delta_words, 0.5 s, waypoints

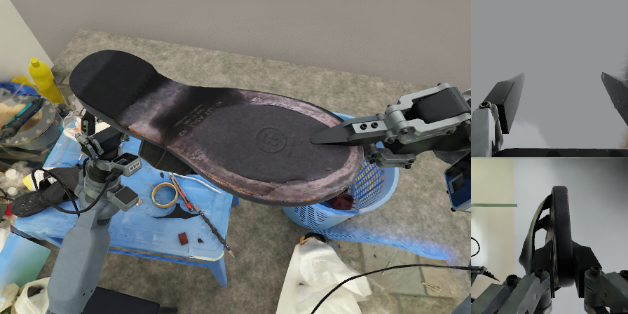R 73 215 140, -98 -7 -20, 8 -100 -4, 15. L -220 391 345, 34 -91 25, 49 40 78, 71. Camera 866, 0 86 51, 100 0 0

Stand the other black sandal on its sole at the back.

R right 0 tipaway 0 close 14 L left 113 down 70 away 47 tipnear 34 ccw 2 tipright 3 open 1
